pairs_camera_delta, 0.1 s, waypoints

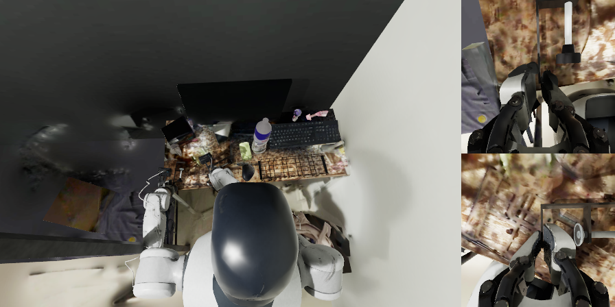R -101 102 1288, -26 -8 96, 87 -45 19, 3. L -327 174 1261, 4 -20 98, 100 6 -3, 2. Camera 1266, -1 -39 -92

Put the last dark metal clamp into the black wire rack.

R: position x=+1 y=-2 z=+0 rotation rx=+0.6 ry=+0.1 rz=+0.0 grip=-3 | L: position x=-1 y=-2 z=-2 rotation rx=+0.2 ry=+0.2 rz=-0.5 grip=-2
